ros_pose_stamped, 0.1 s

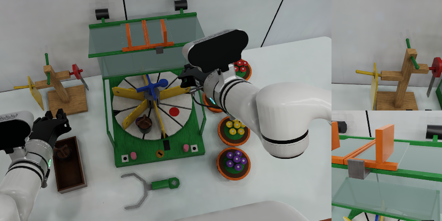R 464 -89 194, 73 16 -66, 22 -98 0, 0. L 437 222 136, 80 -8 -60, -3 -100 8, 19. Camera 103 35 782, 42 -8 -90, -19 -98 0
right_pose: {position: {x: 0.4637, y: -0.0887, z: 0.1942}, orientation: {x: -0.907, y: -0.099, z: -0.407, w: 0.045}}
right_gripper: {position: 0.0000}
left_pose: {position: {x: 0.4374, y: 0.2222, z: 0.1356}, orientation: {x: 0.893, y: 0.004, z: 0.448, w: 0.045}}
left_gripper: {position: 0.0193}

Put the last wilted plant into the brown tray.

right_pose: {position: {x: 0.4634, y: -0.0887, z: 0.1940}, orientation: {x: -0.907, y: -0.099, z: -0.407, w: 0.045}}
left_pose: {position: {x: 0.4196, y: 0.2058, z: 0.1392}, orientation: {x: 0.895, y: 0.001, z: 0.442, w: 0.059}}
left_gripper: {position: 0.0216}
